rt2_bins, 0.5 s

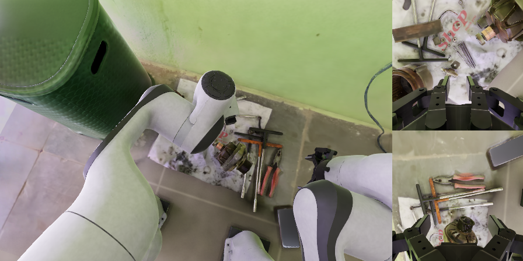R 335 -228 335, 3 0 -100, -100 0 -3, 85. L 387 121 249, -4 8 -100, -83 -55 -1, 26. Camera 231 80 921, 20 7 -98, 34 -94 0

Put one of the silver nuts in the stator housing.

0 128 128 128 128 128 128 0 144 101 89 134 131 175 177
